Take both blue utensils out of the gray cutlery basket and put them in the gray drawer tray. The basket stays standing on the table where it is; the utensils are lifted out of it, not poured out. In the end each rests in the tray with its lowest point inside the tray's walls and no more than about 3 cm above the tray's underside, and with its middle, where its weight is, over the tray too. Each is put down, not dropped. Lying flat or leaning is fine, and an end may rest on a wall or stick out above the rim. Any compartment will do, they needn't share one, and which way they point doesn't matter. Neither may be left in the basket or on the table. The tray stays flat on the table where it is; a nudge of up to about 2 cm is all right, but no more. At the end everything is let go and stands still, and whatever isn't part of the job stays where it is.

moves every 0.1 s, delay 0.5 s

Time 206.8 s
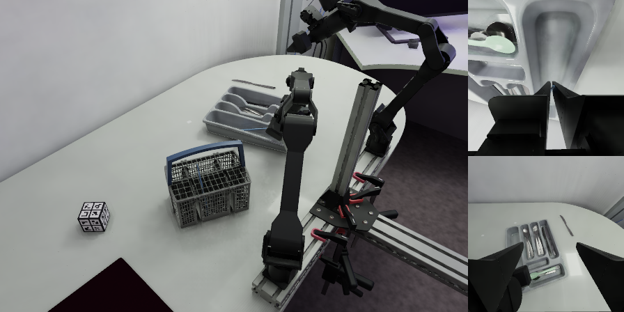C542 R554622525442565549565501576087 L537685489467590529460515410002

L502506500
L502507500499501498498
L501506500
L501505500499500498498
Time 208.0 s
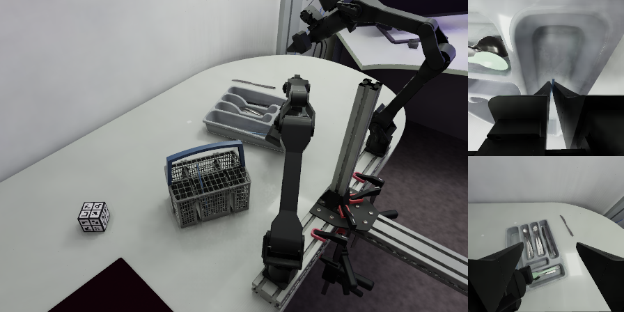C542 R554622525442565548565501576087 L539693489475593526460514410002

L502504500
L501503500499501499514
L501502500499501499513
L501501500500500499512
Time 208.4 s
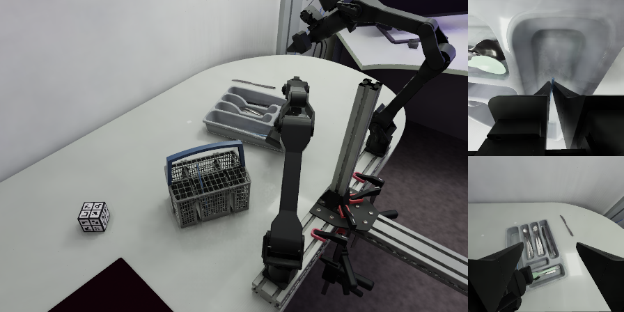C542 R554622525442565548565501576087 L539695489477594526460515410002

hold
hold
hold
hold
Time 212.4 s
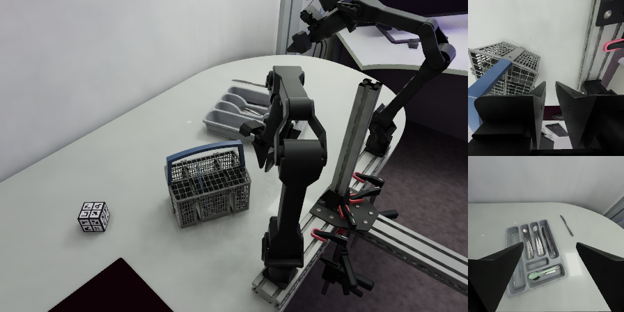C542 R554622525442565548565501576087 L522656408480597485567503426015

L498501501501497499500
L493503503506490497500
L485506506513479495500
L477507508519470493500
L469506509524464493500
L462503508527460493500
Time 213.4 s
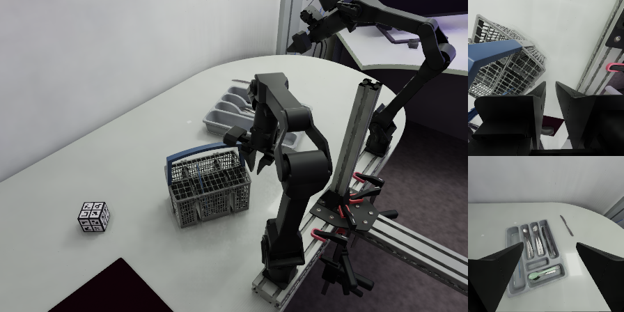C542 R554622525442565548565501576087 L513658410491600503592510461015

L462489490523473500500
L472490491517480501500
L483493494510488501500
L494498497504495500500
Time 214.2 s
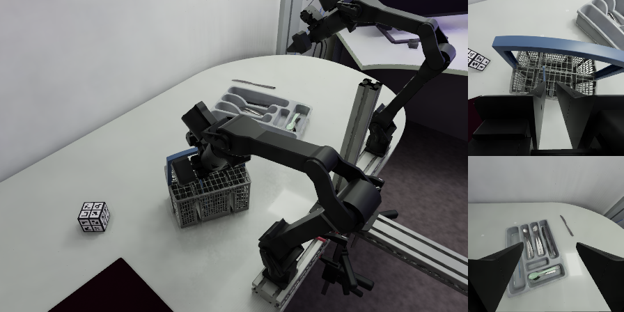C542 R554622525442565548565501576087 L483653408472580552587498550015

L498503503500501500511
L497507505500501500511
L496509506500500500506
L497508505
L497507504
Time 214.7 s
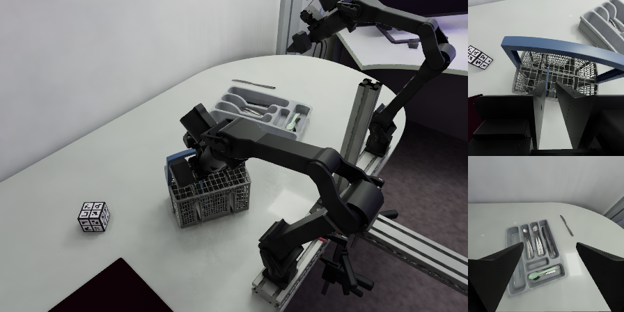C542 R554622525442565548565501576087 L483653408471580553586498550015

L497507504500501500500
L497506504
L498506503
L498505503
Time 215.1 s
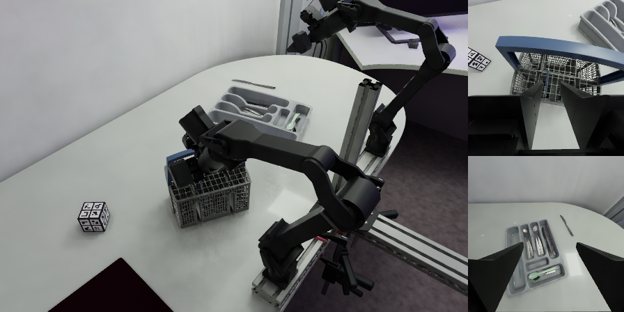C542 R554622525442565548565501576087 L482656410472580553587498549027

L498505503
L498504502
L498504502
L498504502499500500500
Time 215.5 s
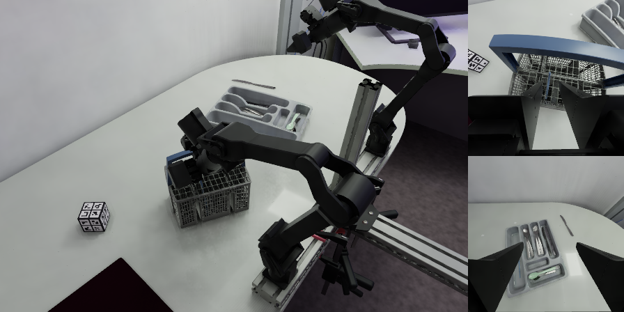C542 R554622525442565548565501576087 L480658411472580553587498549026

L499504502
L499504502500500500489
L498504502500500499489
L498504503
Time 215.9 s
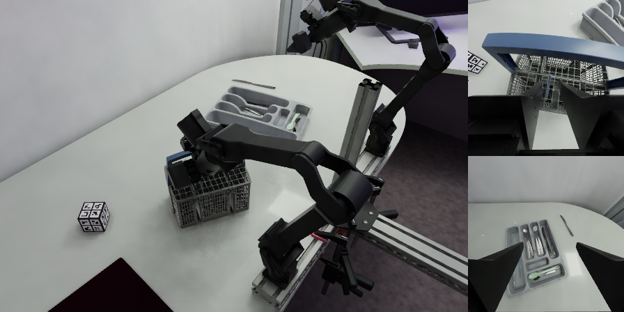C542 R554622525442565548565501576087 L480660412472580553587498549026

L498503503
L499503503
L499503502500500500484
L499502501500500500484
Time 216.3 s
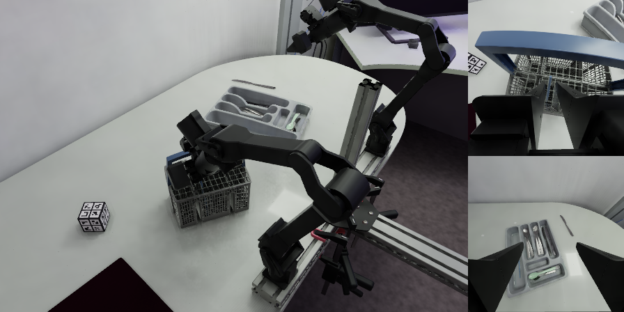C542 R554622525442565548565501576087 L479662413472580553587498548012

hold
hold
hold
hold
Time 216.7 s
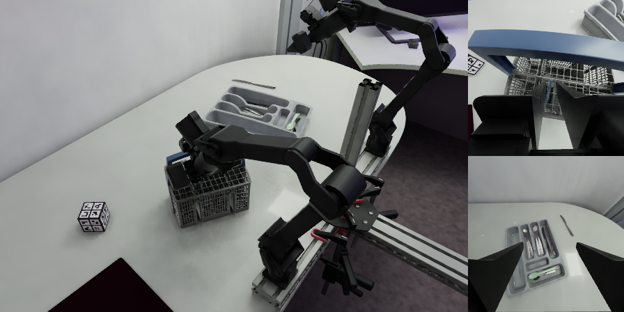C542 R554622525442565548565501576087 L479663414473580553588498548003

L500494498503498500499
L499488497507496500499
L499485497509495500499
L499485497509494500499
L499491498505496500499
L499491497504497500499
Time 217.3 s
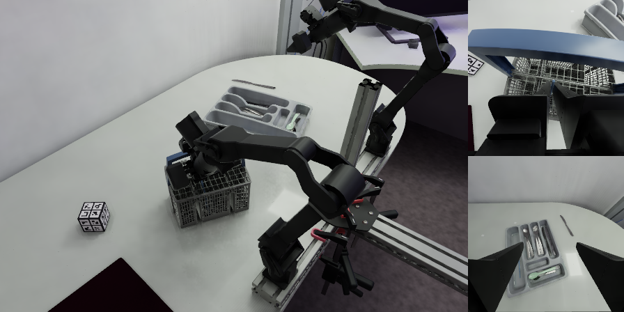C542 R554622525442565548565501576087 L478662414472580553587498549002

L498489496506496500499
L497485495508495500499
L498486495508495499499
L498488495506496499499
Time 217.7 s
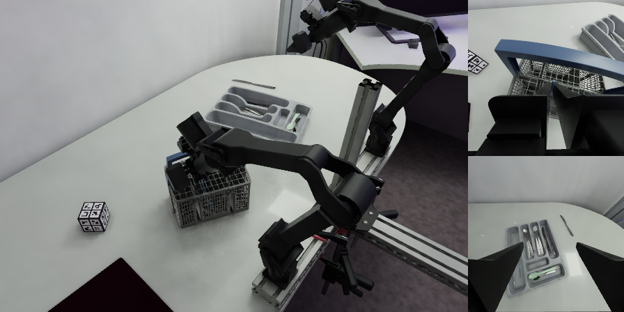C542 R554622525442565548565501576087 L478657413468574560583491555002

L498488497503496500499
L498486499500496500499
L497484499499495500499
L497484499500495500499
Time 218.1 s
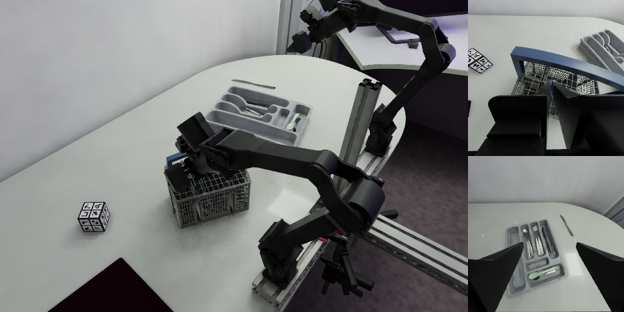C542 R554622525442565548565501576087 L477652411464568564580487559002

L497485499500496500499
L498485499499496500499
L498485499499495500499
L497485499499495500499
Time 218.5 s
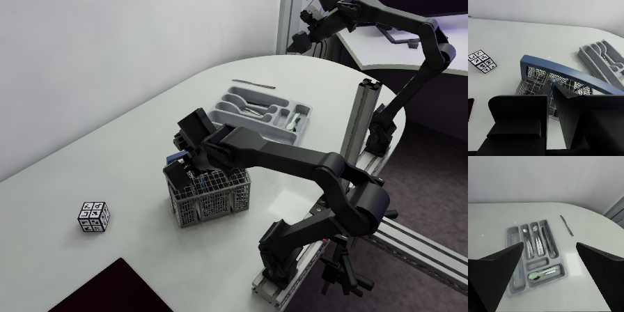C542 R554622525442565548565501576087 L476647410461567563576485563002

L498491499
L498490500500498500499
L498488499500497499499
L497484499500495500499
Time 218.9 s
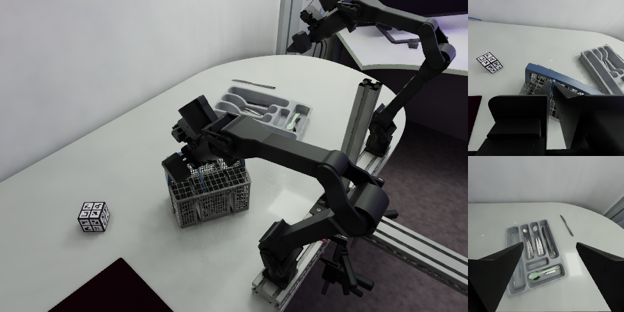C542 R554622525442565548565501576087 L475641410458567561573485567002

L497485499499495500499
L497485499499495500499
L497485499499496500499
L497485499499496500499
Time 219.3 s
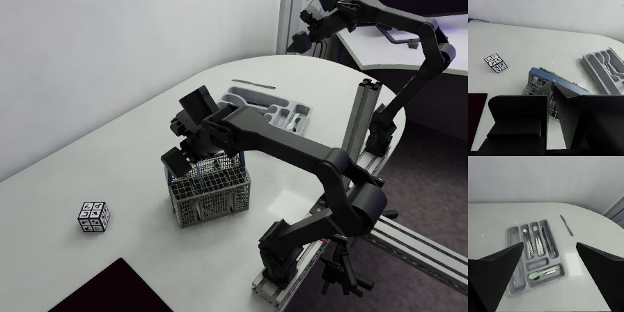C542 R554622525442565548565501576087 L474637410455568558570486570002

L498486498499495500499
L498490499500497500499
L499494500
L500498500
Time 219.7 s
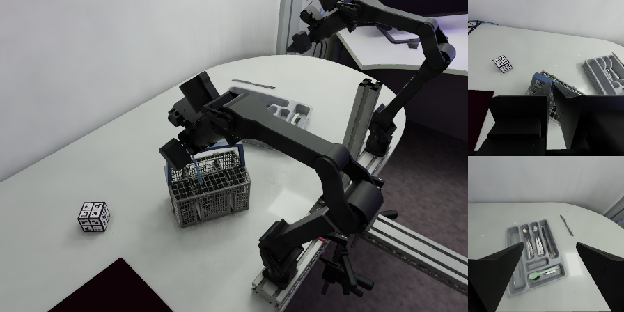C542 R554622525442565548565501576087 L473631410451569554565486575002

hold
hold
hold
L501500501499501501499
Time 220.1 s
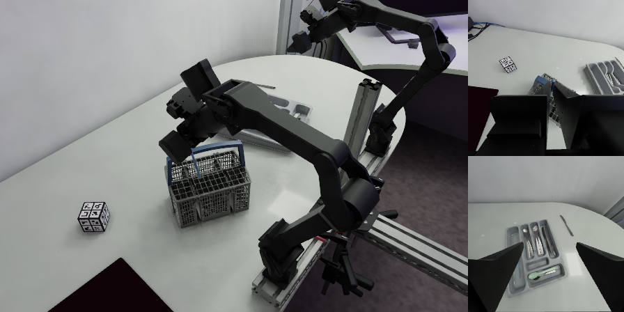C542 R554622525442565548565501576087 L472626409449569551561487579002

L502499502496504503499
L503498504492508506499
L505495506489512510499
L508494508486516513499
L509493508483519515499
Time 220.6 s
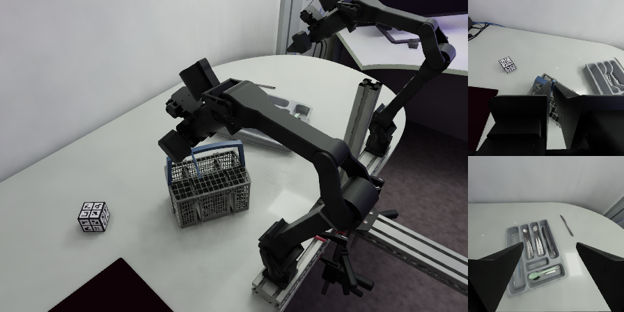C542 R554622525442565548565501576087 L472626410449569551561487578002

L510492509481521516499
L511491510480523517499
L511490510481523517499
L512491509481523517499
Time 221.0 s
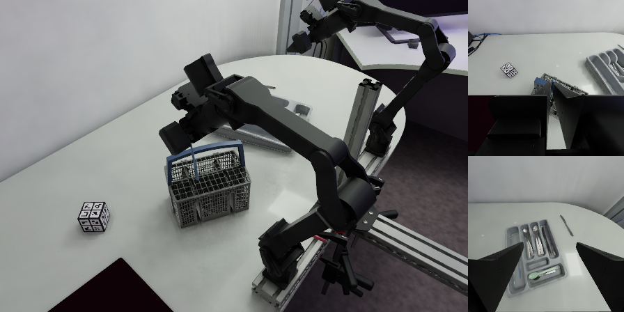C542 R554622525442565548565501576087 L475625412449570550573505568002

L512491508481522517499
L511491508482521516499
L510491507485519515499
L508493505488515512499
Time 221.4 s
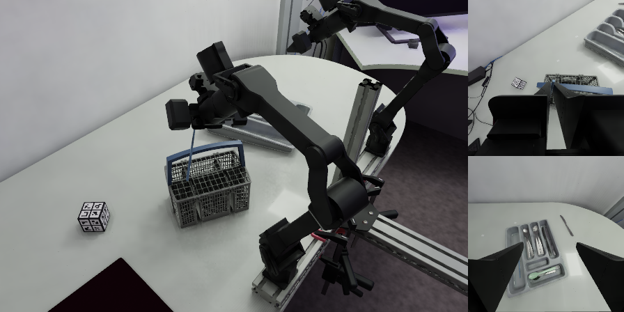C542 R554622525442565548565501576087 L479622415448571548585538536002

L506495504490511509499
L503496503494507506499
L501498501498503502499
hold
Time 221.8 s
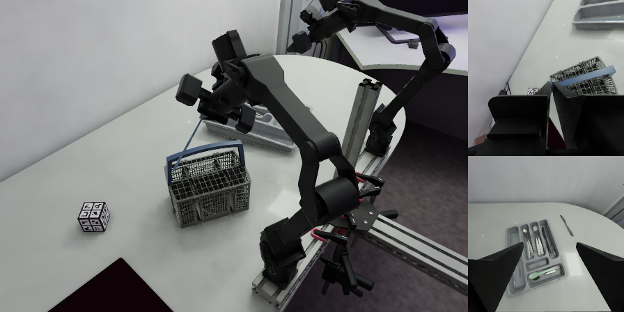C542 R554622525442565548565501576087 L484619418447571546579561498002

hold
hold
hold
hold
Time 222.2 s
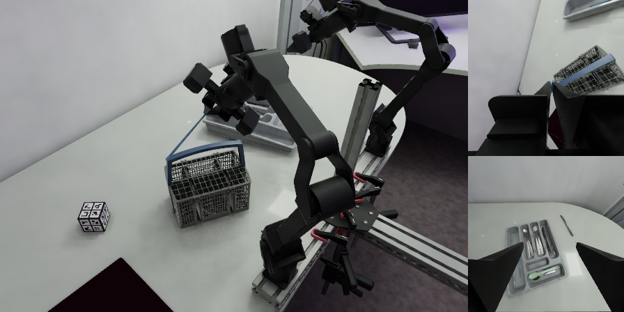C542 R554622525442565548565501576087 L485618419446571546573566484002

hold
L501501503498502501499
L505505511494507502499
L511511521487514503499
L518518530481520504499
L525523537476526505499
L533529542473532506499
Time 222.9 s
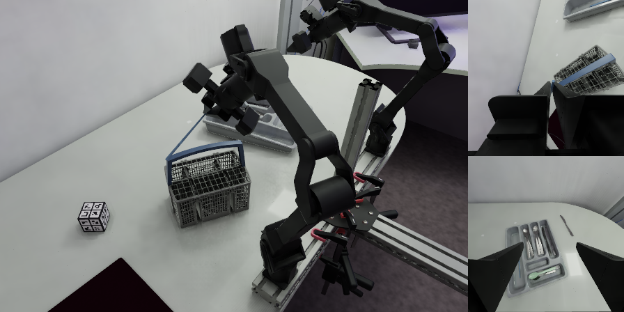C542 R554622525442565548565501576087 L485617419446571546573566484002

L540533543471537507499
L547538542469540509499
L553540539469542510499
L556541533470542509499
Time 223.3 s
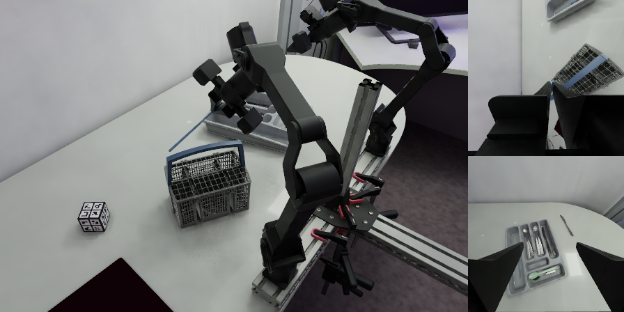C542 R554622525442565548565501576087 L491623428453577542564563456002

L556542526472540509499
L555540519474538509499
L550537513477534508499
L542531507481529507499
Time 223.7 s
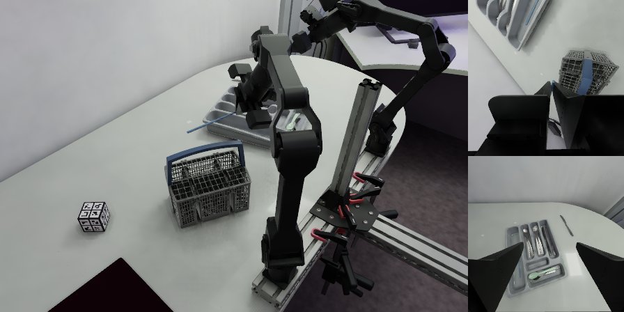C542 R554622525442565548565501576087 L510639447464589528514535407002

L530523503486521505499
L518514501492513503499
L507506501497505501499
hold
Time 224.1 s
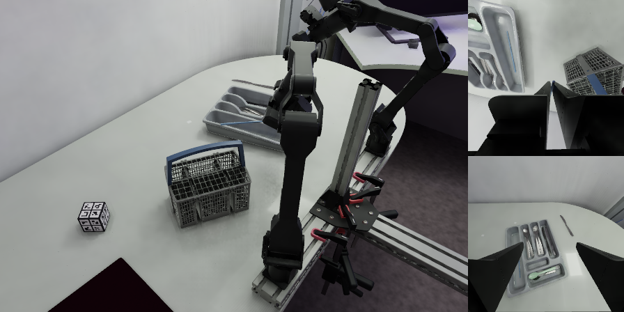C542 R554622525442565548565501576087 L532655454464592513461498408002

hold
hold
hold
L500506511502498499499
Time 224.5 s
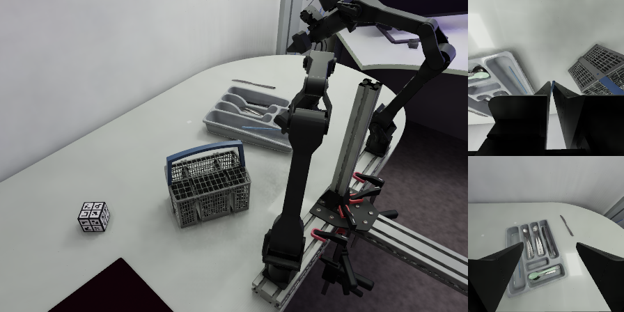C542 R554622525442565548565501576087 L541661455462592509443484419002

L501521539508494496499
L500539568515490492499
L496550582519488490499
L492548574517489491499
L493534550512492494499
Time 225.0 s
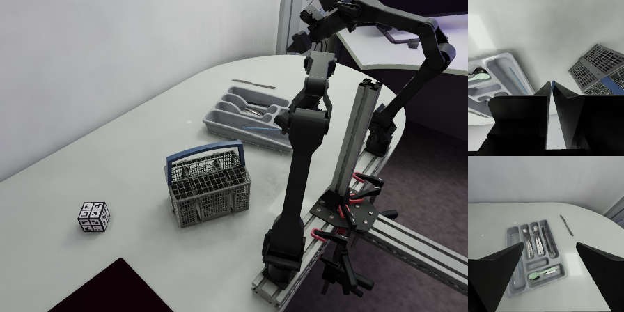C542 R554622525442565548565501576087 L541662456462592509444485419002

L497514521506497497499
L500502504
hold
hold
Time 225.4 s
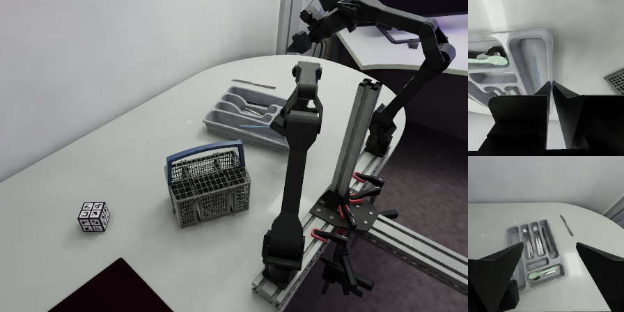C542 R554622525442565548565501576087 L540678481470593522454506411002

hold
hold
L502504500
L501509501
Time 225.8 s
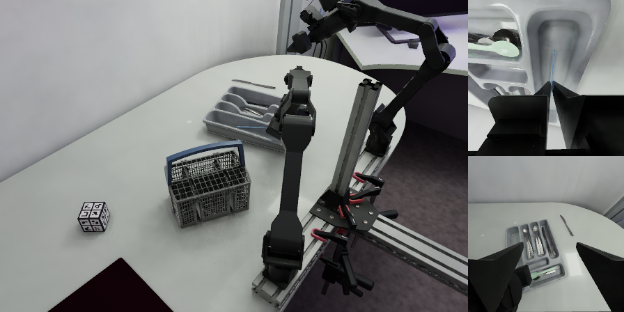C542 R554622525442565548565501576087 L538685490472592528460515410002

L502511501
L501510501
L501509500
L501508500
L501508500
L501508500
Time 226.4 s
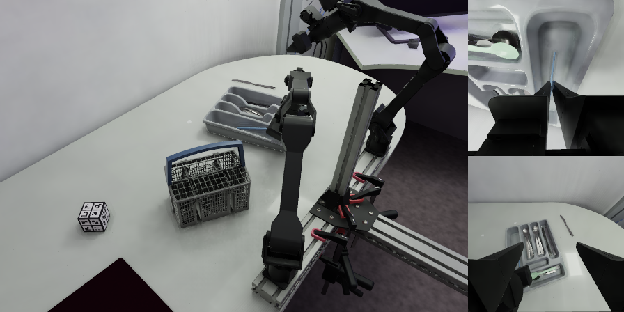C542 R554622525442565548565501576087 L539687490472592528459515410002

L501507500
L501506500
L500506500
L500506500
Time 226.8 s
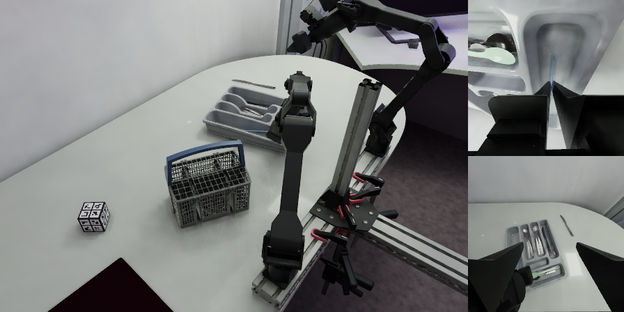C542 R554622525442565548565501576087 L539690490472592528459515410002

L501506499
L501505499
L500505500
L501506500
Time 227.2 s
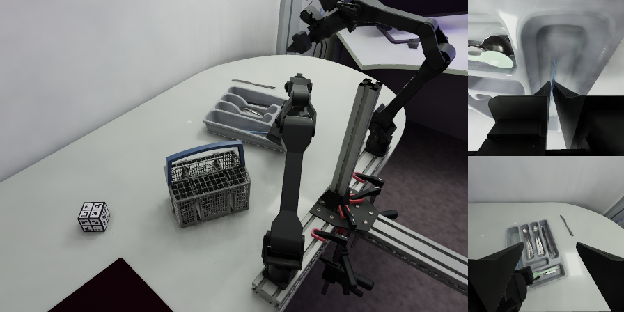C542 R554622525442565548565501576087 L539692490472592528459515410002

L501506500
L501506500
L501506499
L500504499499500500514
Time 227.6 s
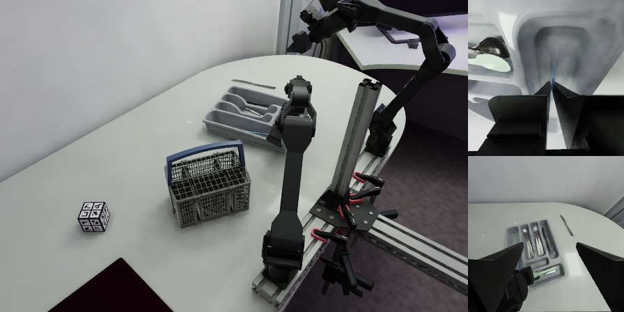C542 R554622525442565548565501576087 L540693490472592528459515410002

L500503499499500500514
L500501500500499500512
hold
hold
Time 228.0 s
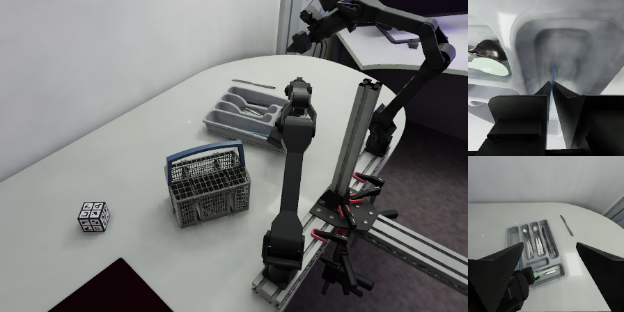C542 R554622525442565548565501576087 L540695490472592528459515410002

hold
hold
hold
hold
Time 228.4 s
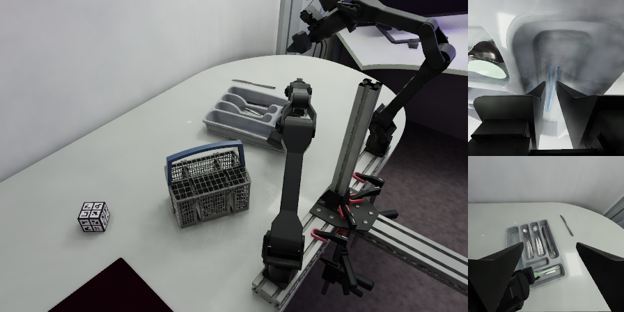C542 R554622525442565548565501576087 L540696490472592527460515410014

L499494500
L499489499
L498485499
L498484499
L497485499
L498484500
L499485500
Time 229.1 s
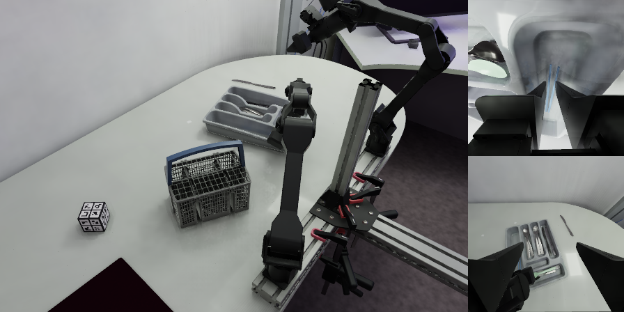C542 R554622525442565548565501576087 L540694490472592527460514410014

L499484500
L498489499
L499490497502501500540
L500489494504501500540
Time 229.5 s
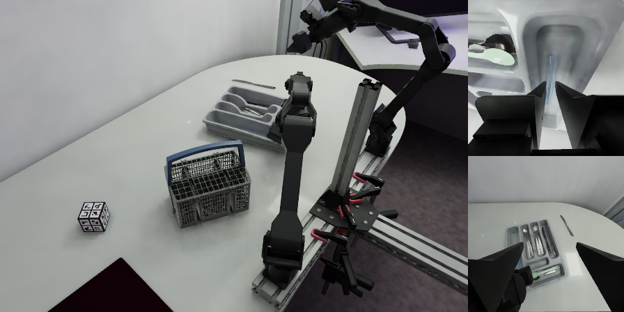C542 R554622525442565548565501576087 L539688490472592527460514409014

L500487493505500499540
L499487493506500499536
L498487492506500500523
L500487493505500499505
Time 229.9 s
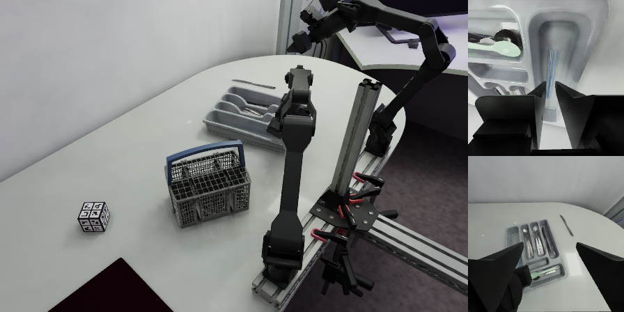C542 R554622525442565548565501576087 L538683489472592528460515410028

L500487493505500499500
L499489494504500500500
L500496497
hold
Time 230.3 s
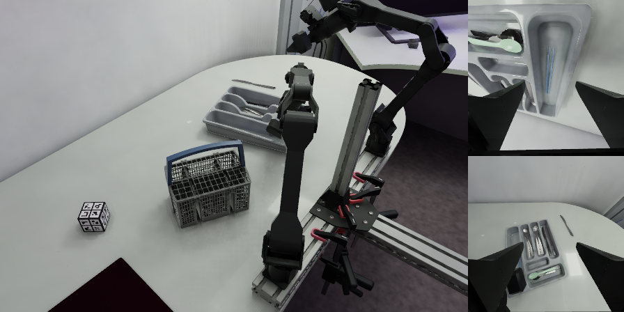C542 R554622525442565548565501576087 L538679487473590534459521411084

hold
hold
hold
hold
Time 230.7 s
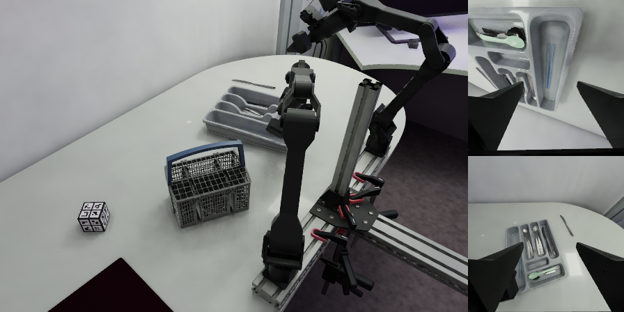C542 R554622525442565548565501576087 L538674484473588540459527413086

hold
hold
hold
hold
